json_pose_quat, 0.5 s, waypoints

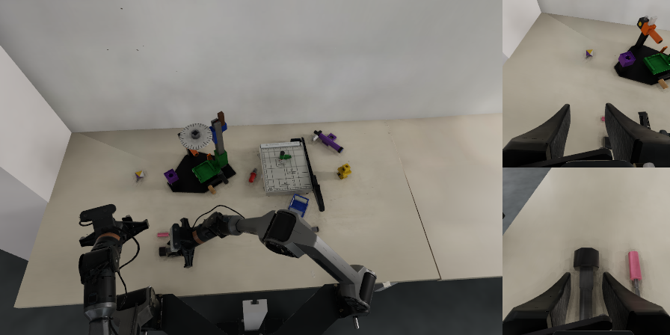R 185 253 -14, -11 78 -62, 99 13 -1, 34. L 202 347 208, 69 18 -70, 24 -97 -1, 38. Camera -130 5 992, 53 -3 -85, -6 -100 0
{"right": {"position": [0.185, 0.253, -0.014], "rotation": [0.333, -0.594, -0.675, -0.284], "gripper": 0.034}, "left": {"position": [0.202, 0.347, 0.208], "rotation": [0.053, -0.915, -0.107, -0.386], "gripper": 0.038}}

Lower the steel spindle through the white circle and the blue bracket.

{"right": {"position": [0.185, 0.255, -0.016], "rotation": [0.333, -0.596, -0.674, -0.283]}, "left": {"position": [0.201, 0.401, 0.227], "rotation": [0.106, -0.887, -0.210, -0.398]}}
